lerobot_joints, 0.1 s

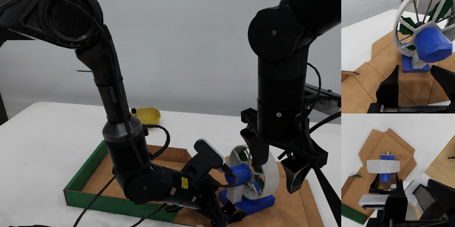R joints 40 89 -46 -13 52 104, 206 -166 160, 10 -14 -98, -80 -60 1, 64. L joints -58 138 -53 -7 -48 5, 268 -98 28, 49 -67 -55, -81 -59 0, 81. Camera -167 -73 435, 88 18 -45, 20 -98 0
{"right_j1.pos": 39.7, "right_j2.pos": 88.9, "right_j3.pos": -45.9, "right_j4.pos": -13.0, "right_j5.pos": 51.6, "right_j6.pos": 103.7, "right_grip.pos": 64, "left_j1.pos": -57.9, "left_j2.pos": 138.2, "left_j3.pos": -53.2, "left_j4.pos": -6.5, "left_j5.pos": -47.5, "left_j6.pos": 4.7, "left_grip.pos": 81}

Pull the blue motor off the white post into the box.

{"right_j1.pos": 41.8, "right_j2.pos": 98.6, "right_j3.pos": -58.8, "right_j4.pos": -12.6, "right_j5.pos": 54.6, "right_j6.pos": 105.8, "right_grip.pos": 65, "left_j1.pos": -48.7, "left_j2.pos": 128.8, "left_j3.pos": -39.0, "left_j4.pos": 14.4, "left_j5.pos": -52.6, "left_j6.pos": 2.1, "left_grip.pos": 83}
